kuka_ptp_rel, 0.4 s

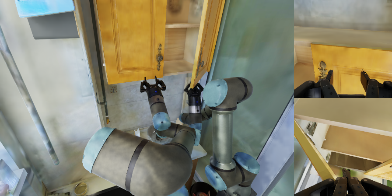R joints 86 -71 125 -296 -96 -9, 415 -130 731, 47 -12 87, 26 97 0, 1. L joints 44 -113 140 -229 -58 11, 447 148 754, 93 -18 31, 20 98 -2, 57. Camera -269 436 1055, 82 -31 -49, -35 -94 0

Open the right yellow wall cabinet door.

R: PTP_REL {A1 -4.00, A2 -2.73, A3 4.30, A4 -0.02, A5 1.72, A6 3.67}
R: GRIP(0.0)
L: PTP_REL {A1 -0.47, A2 2.74, A3 -1.00, A4 -4.93, A5 -0.32, A6 2.36}
L: GRIP(56.2)
